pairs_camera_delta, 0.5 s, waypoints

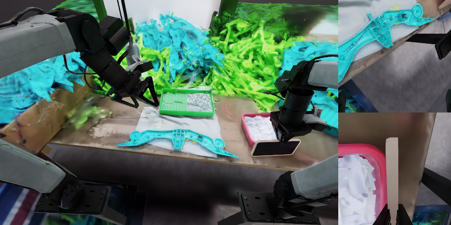R 389 94 536, 15 80 58, 3 58 -81, 9. L -74 -28 459, 57 61 55, 69 0 -72, 98. Camera 553, -1 -64 -76

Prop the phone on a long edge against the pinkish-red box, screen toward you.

R: position x=-1 y=-15 z=-11 rotation rx=+1.9 ry=-0.2 rz=+0.6 grip=+19 | L: position x=+0 y=+0 z=+0 grip=+1
